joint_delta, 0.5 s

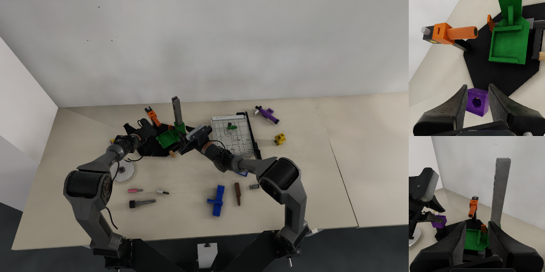R joints 41 110 -57 0 -38 1, 409 52 166, 74 63 -21, 64 -76 -3, 30. L joints -11 104 -58 5 12 41, 440 234 81, 59 -7 -80, -67 -60 -44, 28. Camera -130 5 992, 53 -3 -85, -6 -100 0

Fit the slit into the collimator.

R500499500499500499499 L479471569412599718501
